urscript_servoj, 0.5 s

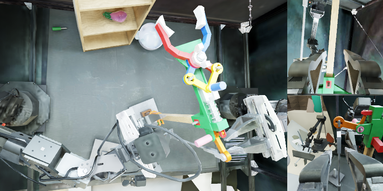R joints 1 -36 22 55 24 -52, -87 -96 482, -36 93 -3, 93 36 0, 22. L joints -25 -13 7 59 54 -71, -46 27 406, 35 -87 -34, 91 41 -10, 32. Camera -4 200 850, 6 -26 -96, -1 -97 26
servoj([0.0096, -0.6260, 0.3765, 0.9587, 0.4217, -0.9149]) # right
rq_move(167) # right
servoj([-0.4411, -0.2351, 0.1151, 1.0258, 0.9341, -1.2467]) # left
rq_move(122) # left

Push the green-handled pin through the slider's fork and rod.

servoj([-0.0042, -0.6493, 0.4019, 0.9549, 0.4382, -0.9059]) # right
rq_move(165) # right
servoj([-0.3785, -0.3974, 0.2014, 0.4504, 1.2739, -1.4170]) # left
rq_move(119) # left
